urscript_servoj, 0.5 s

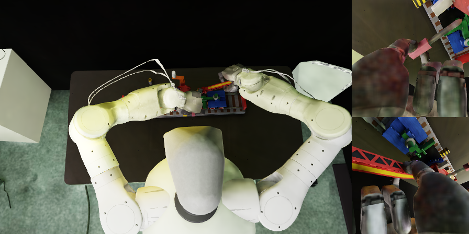R joints 118 -45 -45 94 -74 3 -13, 519 -186 186, 1 17 -98, -100 -7 -2, 14, tips -28 -86 195, -26 -105 196, -15 -76 99, 4 -80 92, 22 -87 79. L joints 110 -24 -34 93 -118 -4 22, 405 -36 167, 11 -1 -99, 11 -99 2, 14, tips -31 93 191, -30 114 191, -12 79 97, 5 80 91, 24 86 80. Camera 3 52 1301, 32 -1 -95, -7 -100 -1
servoj([2.0665, -0.7918, -0.7836, 1.6457, -1.2980, 0.0581, -0.2242]) # right
rq_move(219) # right
set_thumb([-0.028, -0.086, 0.195]) # right
set_index([-0.026, -0.105, 0.196]) # right
set_middle([-0.015, -0.076, 0.099]) # right
set_ring([0.004, -0.080, 0.092]) # right
set_little([0.022, -0.087, 0.079]) # right
servoj([1.9210, -0.4123, -0.5967, 1.6266, -2.0624, -0.0740, 0.3882]) # left
rq_move(218) # left
set_thumb([-0.031, 0.093, 0.191]) # left
set_index([-0.030, 0.114, 0.191]) # left
set_middle([-0.012, 0.079, 0.097]) # left
set_ring([0.005, 0.080, 0.091]) # left
set_little([0.024, 0.086, 0.080]) # left

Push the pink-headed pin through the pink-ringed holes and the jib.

servoj([2.0552, -0.7679, -0.7726, 1.6349, -1.2781, 0.0585, -0.2502]) # right
rq_move(255) # right
set_middle([-0.015, -0.076, 0.100]) # right
servoj([1.9278, -0.4089, -0.6060, 1.6267, -2.0563, -0.0785, 0.3861]) # left
rq_move(254) # left
set_thumb([-0.031, 0.092, 0.191]) # left
set_index([-0.030, 0.114, 0.190]) # left
